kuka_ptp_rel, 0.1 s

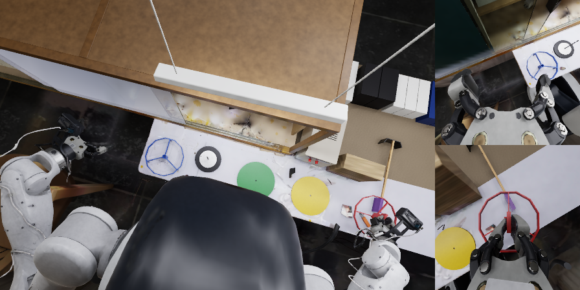R joints -134 -61 137 -110 -38 6 37, 228 -627 100, 60 -37 -71, -52 -85 1, 8. L joints 134 -67 -144 -122 34 -49 -42, 257 447 213, 74 -30 -60, -39 -92 -2, 120. Camera 183 0 1027, 17 4 -98, 25 -97 0

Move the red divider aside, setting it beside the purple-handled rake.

R: PTP_REL {A1 2.58, A2 1.93, A3 0.36, A4 4.19, A5 0.56, A6 1.96, A7 0.52}
R: GRIP(0.0)
